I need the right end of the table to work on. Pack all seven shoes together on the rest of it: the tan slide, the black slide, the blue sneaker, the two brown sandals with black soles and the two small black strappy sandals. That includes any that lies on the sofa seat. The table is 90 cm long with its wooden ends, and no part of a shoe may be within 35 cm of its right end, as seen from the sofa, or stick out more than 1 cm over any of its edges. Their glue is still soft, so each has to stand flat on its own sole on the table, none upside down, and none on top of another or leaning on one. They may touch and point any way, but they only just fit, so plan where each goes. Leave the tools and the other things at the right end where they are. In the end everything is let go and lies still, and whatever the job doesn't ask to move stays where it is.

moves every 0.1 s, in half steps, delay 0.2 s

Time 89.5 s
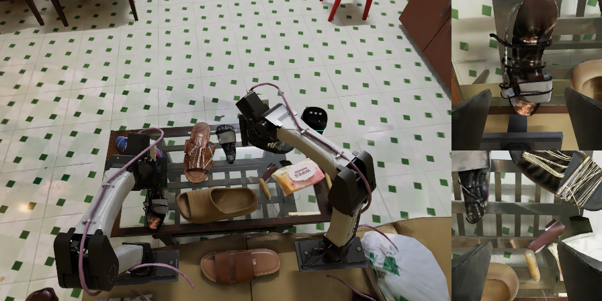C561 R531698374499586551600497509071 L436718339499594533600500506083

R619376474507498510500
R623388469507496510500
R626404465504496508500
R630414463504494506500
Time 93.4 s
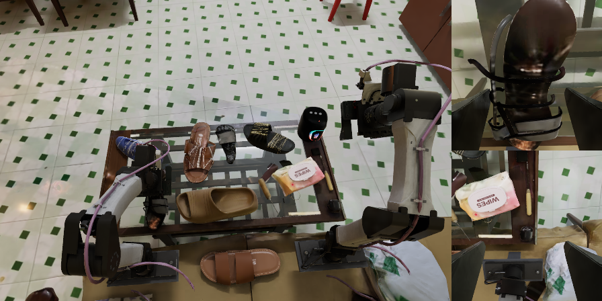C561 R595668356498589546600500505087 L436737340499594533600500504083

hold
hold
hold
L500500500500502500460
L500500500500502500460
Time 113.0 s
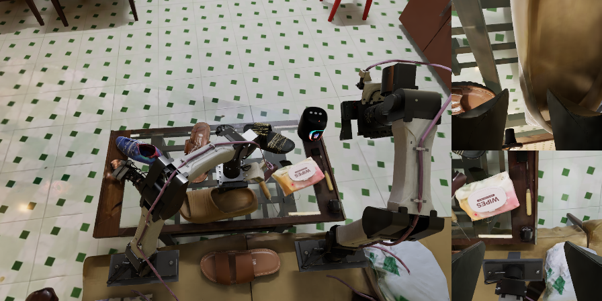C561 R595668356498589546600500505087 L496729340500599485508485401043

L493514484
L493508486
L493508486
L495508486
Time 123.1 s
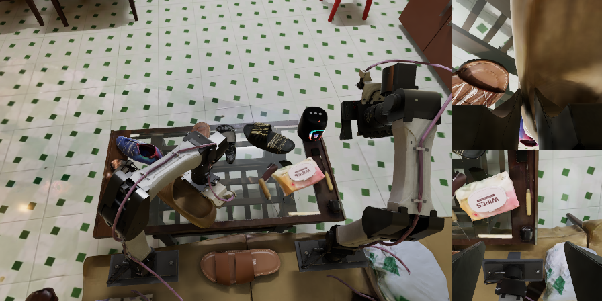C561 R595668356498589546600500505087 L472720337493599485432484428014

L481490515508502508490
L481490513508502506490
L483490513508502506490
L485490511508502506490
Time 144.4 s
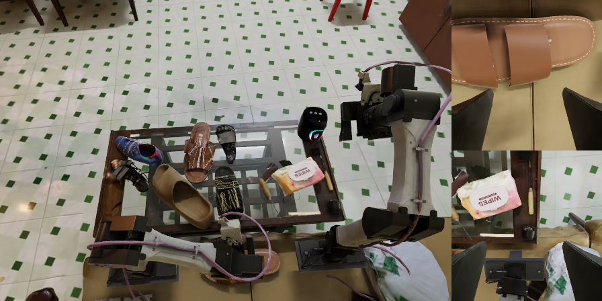C561 R594668356497589546600501505083 L510737278522591534597475504078

hold
hold
hold
hold
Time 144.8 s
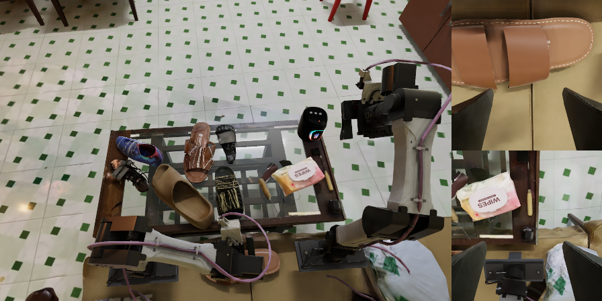C561 R594668357498589546600500505083 L510737279522591535597475504078

L502516498
L506532498
L508558498
L506578498500502506500
L496584500501502510500
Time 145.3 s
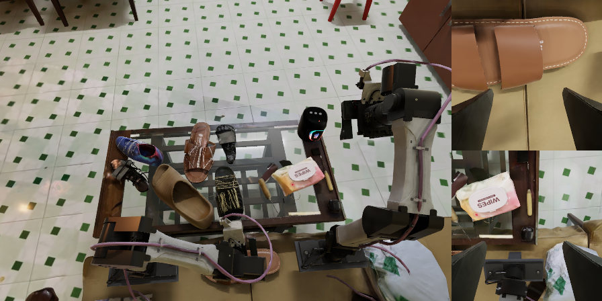C561 R594668357498589546600500505083 L515740278526590534596471504078

L484580503501502514500
L482564503501502512500
L484558503501500510500
L482558505501500510500
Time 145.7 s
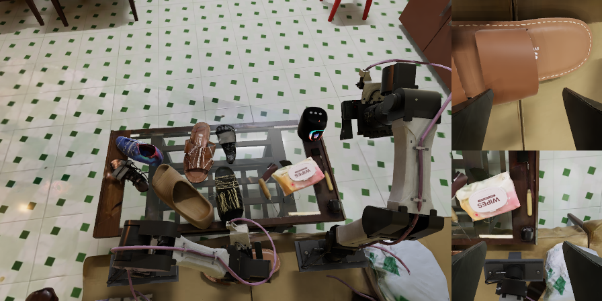C561 R594668357498589546600500505083 L518749278526590534596471503078

L482556505501498510500
L482554505499496510500
L482552505499494510500
L482552505498494508500
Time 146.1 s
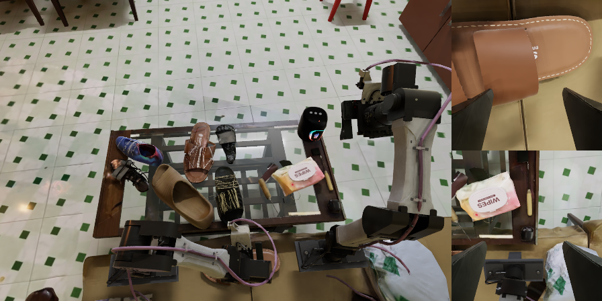C561 R594668357498589546600500505083 L518749277527590534596472500078

L482552505498494508500
L482552505498494508460
L482552505498494508460
L492546506498492502460
L502540506498488498460
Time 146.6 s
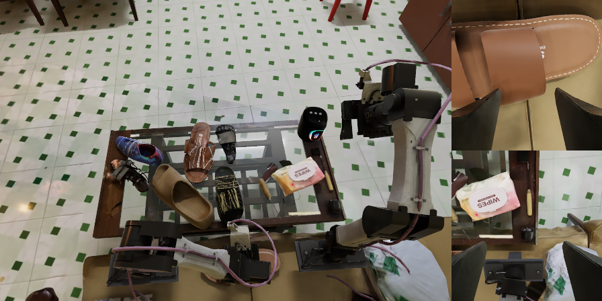C561 R594668357498589546600500505083 L515750277522591535597477498040

L512532505496488492470
L518528507495486488490
L516524507495486486500
L510524507495486490500
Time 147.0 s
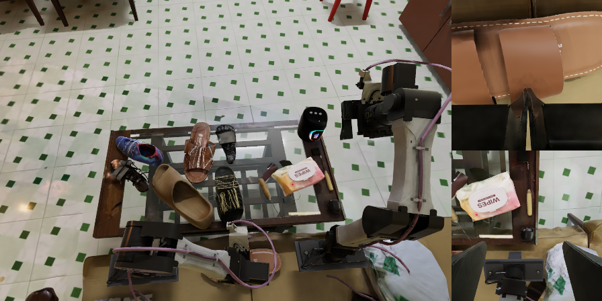C561 R594668357498589546600500505083 L513751277519592535598481496000

L510524505496488492500
L510522505496488492500
L510522505496488492500
L510522505496488492500
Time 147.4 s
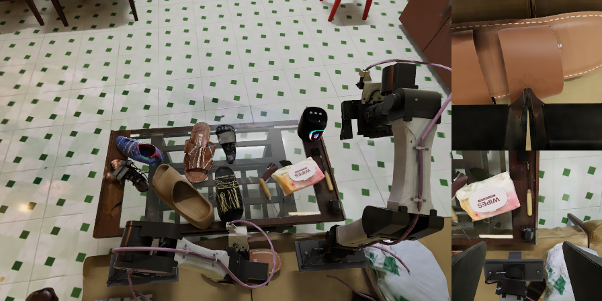C561 R594668357498589546600500505083 L513751277521592535598479496000

L510522503496488492500
L510522505496488492500
L510522505496488492500
L510522505496488492500
L510522503496488492500
L510522505496488492500
L510522505496488492500
L510522503496488492500
L510522505496488492500
L510522505496488492500
L506500506496488492500
L504476508496488492500
L504468508496488492500
L506458508495488490500
L506462508498492492540
L508468508498494492540
L504478508498496494540
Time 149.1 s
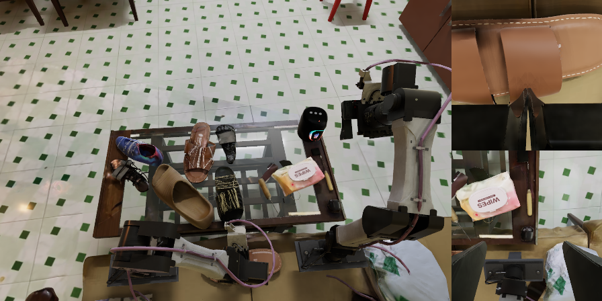C561 R594668357498589546600500505083 L513748277521591535597478501014

L502480508498496494537
L502480508498498496530
L502482506498498496512
L502486504
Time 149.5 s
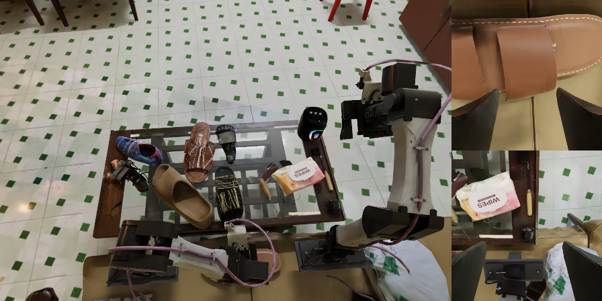C561 R594668357498589546600500505083 L514748277521591535597477502076

L502492500
L500496500
hold
hold
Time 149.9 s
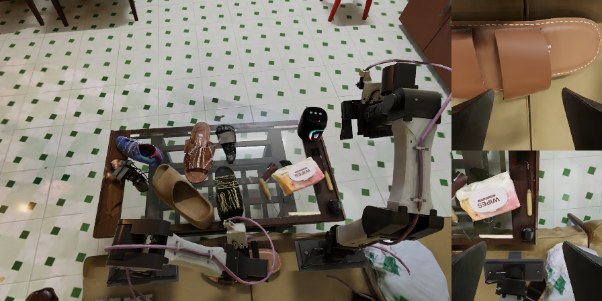C561 R594668357498589546600500505083 L514746278522591535597475503076

hold
hold
hold
hold
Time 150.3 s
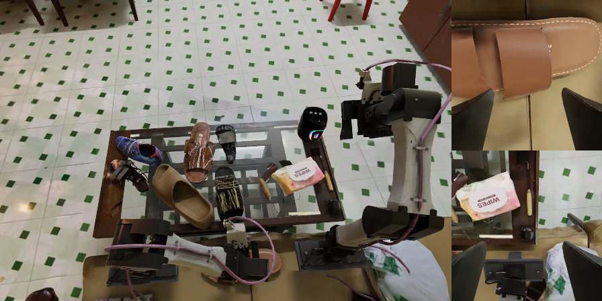C561 R594668357498589546600500505083 L514746278522591534597475503076

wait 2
L500510502
L502522504502500498500
L502532504
L494546504
L480556505503500510500
L474564507503500514500
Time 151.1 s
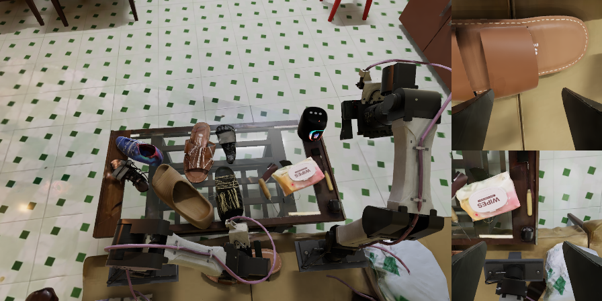C561 R594668357498589546600500505083 L519745278529590533595468503076

L472560505503500516500
L472560505503500516500
L472550503503500514500
L470550504503500514500
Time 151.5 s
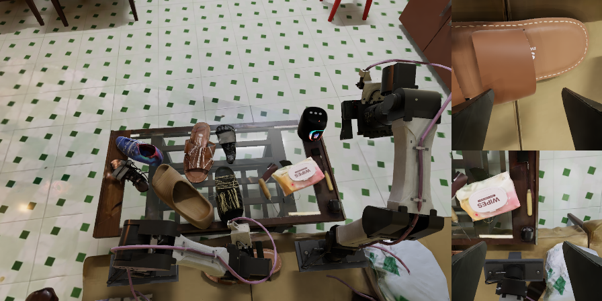C561 R594668357498589546600500505083 L519748278529590534595469503076

L472550505503498514500
L470550506503498514500
L470550506503498514500
L470550506503498514500
L470548506503498514500
L470550506503498514500
L470548506503498514500
L470550506503498514500
L470548506503498514500
L470548506503498514500
L472548505503498514500
L500500500500500500500
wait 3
L496498500
L492492500
L480496501500498506500
L468502504503498510500
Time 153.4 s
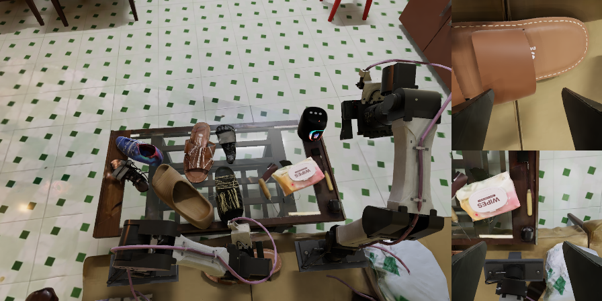C561 R594668357498589546600500505083 L519748278528590533595469502076

L470512504503498510500
L474514503502498508500
L478514503502498506500
L480514503502498506500
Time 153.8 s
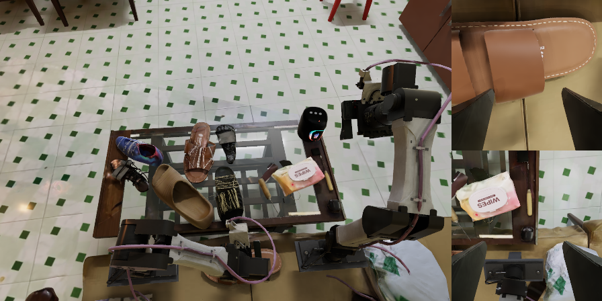C561 R594668357498589546600500505083 L516747278525591534596473502076

L480514503
L480514503
L480514503
L480514503
L480512503
L486510503
L492506502
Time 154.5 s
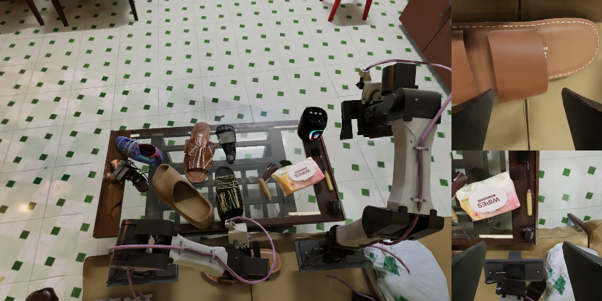C561 R594668357498589546600500505083 L515748278523591534597474502076

L496504502
L496504502
hold
hold
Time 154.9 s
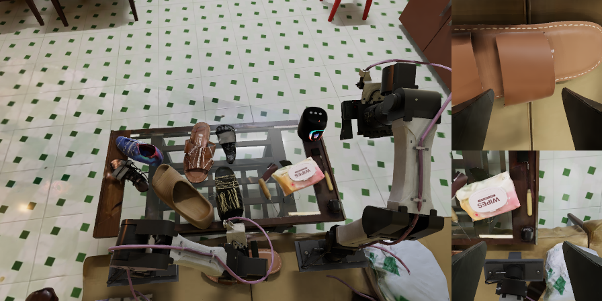C561 R594668357498589546600500505083 L514749279522591535597475503076

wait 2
L500508500
L500516500
L504524500500500502500
L504532500
L504538500500500506500
L506536500
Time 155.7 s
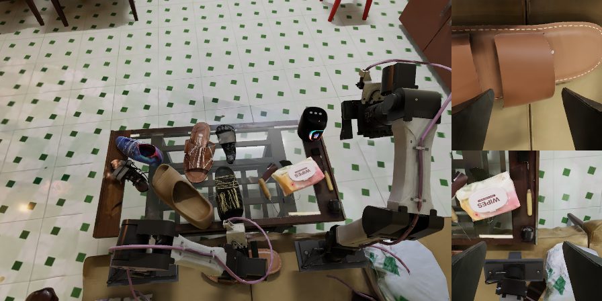C561 R594668357498589546600500505083 L514751279523591535597474503076

L510530499
L514522497500500500500
L514514497
L514508499
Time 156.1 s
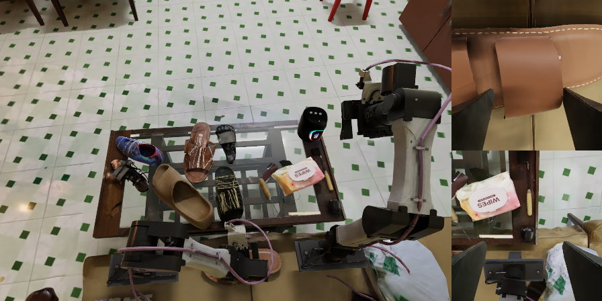C561 R594668357498589546600500505083 L515755279521591535597476503076

L510506499
L510506499
L510506499
L510506499
L510504499
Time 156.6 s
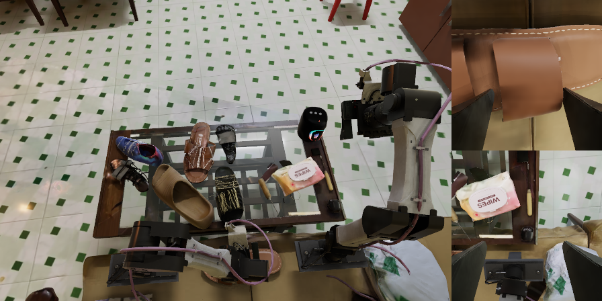C561 R594668357498589546600500505083 L515756279522591535597476503076

L512498497
L510496497
L508496500
L504498500
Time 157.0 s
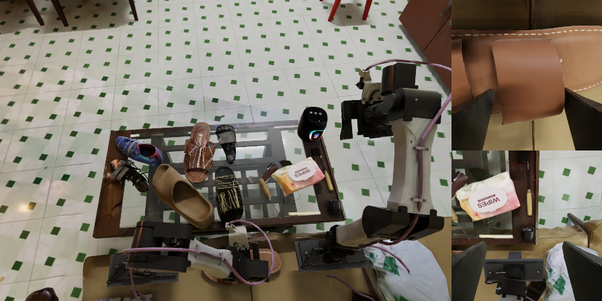C561 R594668357498589546600500505083 L516757279522591535597476503076

hold
hold
L500500500500500500460
L500500500500500500460
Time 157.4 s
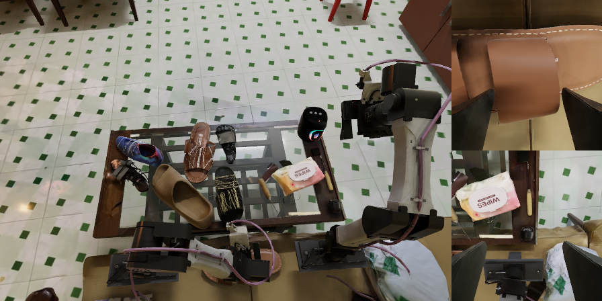C561 R594668357498589546600500505083 L516756279522591535597475503076

L498500500500500500460
L498500500500500500460
L498500500500500500460
hold
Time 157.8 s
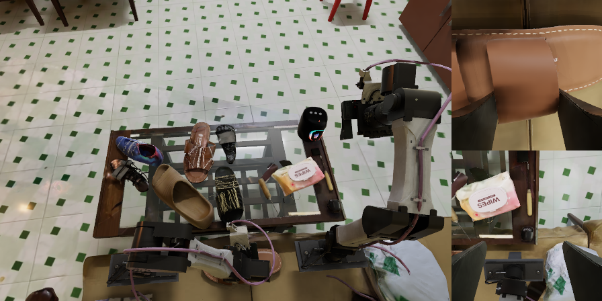C561 R594668357498589546600500505083 L516756279522591535597475503060

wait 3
L500478500
L502454500
L506408500
L512366499500502494490
L532326498499502484490
L546306498497502476490
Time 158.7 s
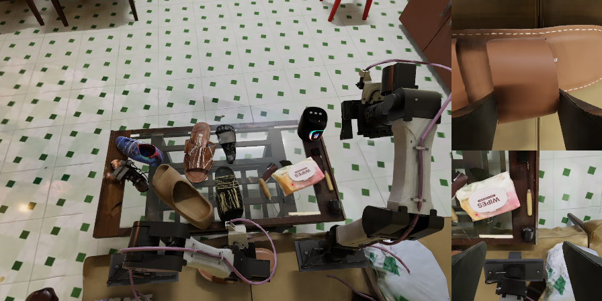C561 R594668357498589546600500505083 L511750279512592536599486503060

L527322515497504480490
L504344530495506488490
L469376566492510500490
L453394589488514505490
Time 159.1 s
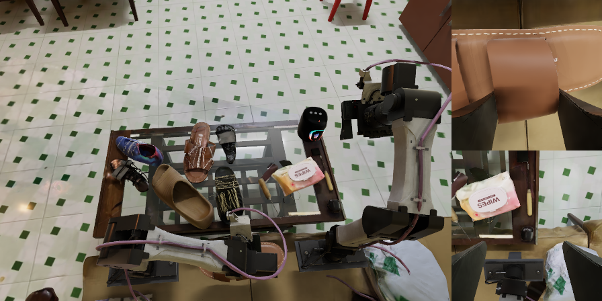C561 R594668357498589546600500505083 L514724281516592535598481504060

L437404603486522509490
L427406604487528511490
L419410594484534507490
L411412589484536503490
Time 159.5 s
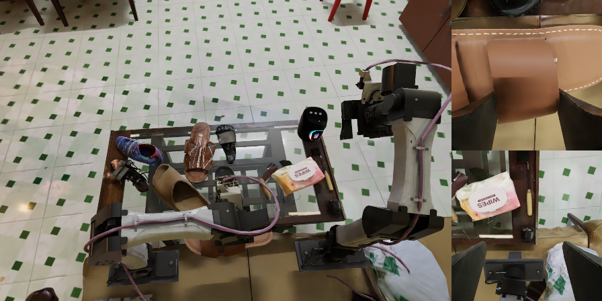C561 R594668357498589546600500505083 L502711300505596528600493506060

L400416577484540497490
L390420570484542495490
L383426558483544489490
L379430553487546485490
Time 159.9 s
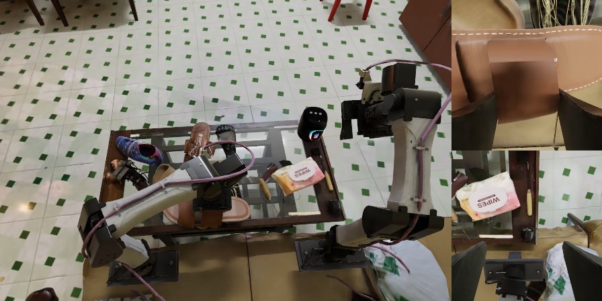C561 R594668357498589546600500505083 L484701317500599517600500500060

L372442537493548478490
L367450525497550474490
L364464507504552470490
L364478499512552465490
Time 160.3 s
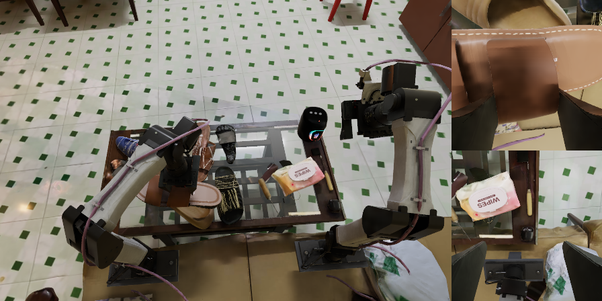C561 R594668357498589546600500505083 L459695327505600507600495491060

L369498483524554465490
L374520467532554466490
L400544461534554470490
L424558472539550472490
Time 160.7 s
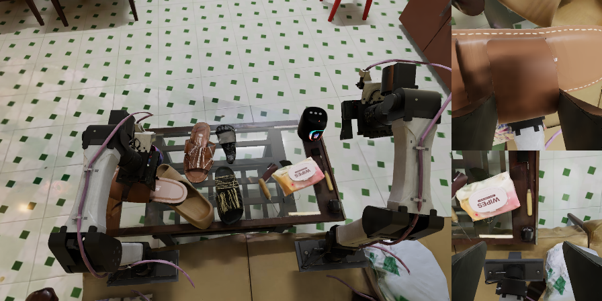C561 R594668357498589546600500505083 L429696325521597511596481480060

L463578486531544476490
L490590497523536481490
L512576501517528485490
L520558501509518485490
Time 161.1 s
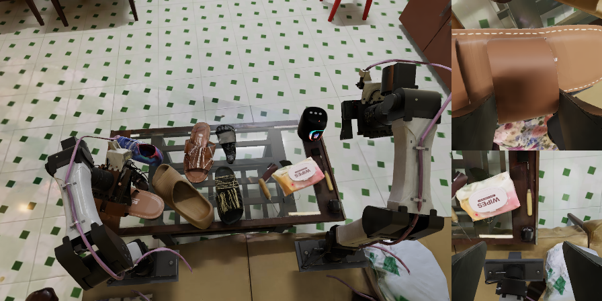C561 R594668357498589546600500505083 L418708322530594517591477465060

L520530503507510486490
L520512503507506488490
L520502505507504488490
L520500505507504490490
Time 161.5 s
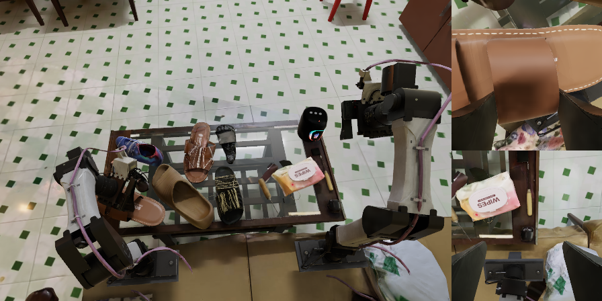C561 R594668357498589546600500505083 L418716321533593516588476460060

L518498505507502490490
L518498505507502490490
L516498505507502490490
L512498503506502494490
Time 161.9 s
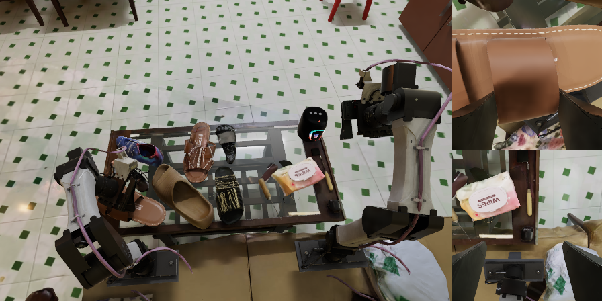C561 R594668357498589546600500505083 L420716321536592517587474459060

L506496502
L502496502
hold
hold
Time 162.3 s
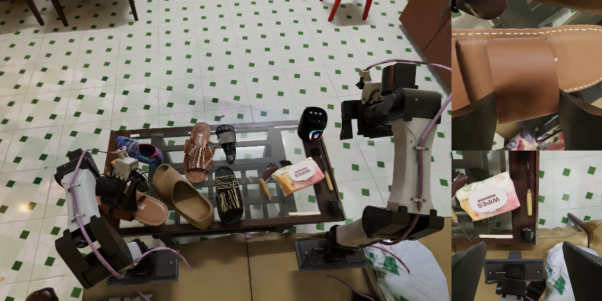C561 R594668357498589546600500505083 L421716322538591518586472458060

hold
hold
hold
hold
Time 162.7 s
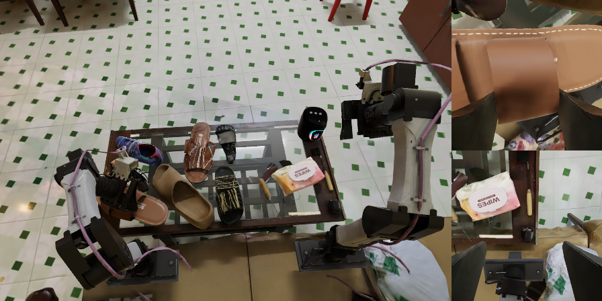C561 R594668357498589546600500505083 L421716322538591518586473457060

L500514498
L502528496
L502548496500498500490
L502558496
L502560496
L504560496
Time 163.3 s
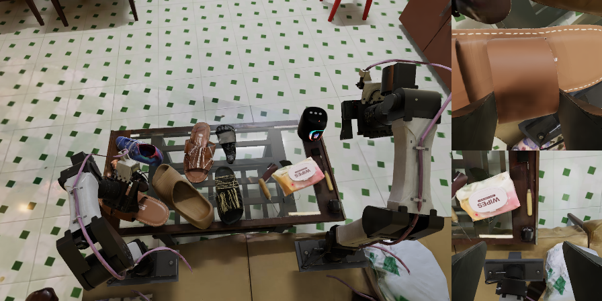C561 R594668357498589546600500505083 L420722323536591521587475457060

L504550496494498496490
L504542496492498496490
L504526496494498496490
L504516496494498496490
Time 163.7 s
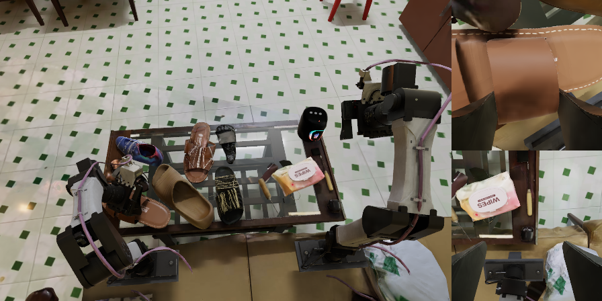C561 R594668357498589546600500505083 L420730323536591522587476456060

L504510494494498496490
L504510494494498496490
L504510494494498496490
L504510496494498496490
L504508496494498496490
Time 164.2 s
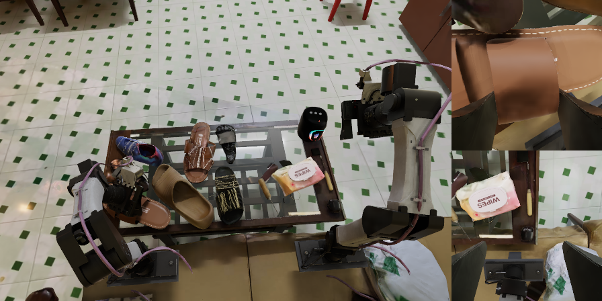C561 R594668357498589546600500505083 L420731323536591522587476456060

L502506498
hold
hold
hold
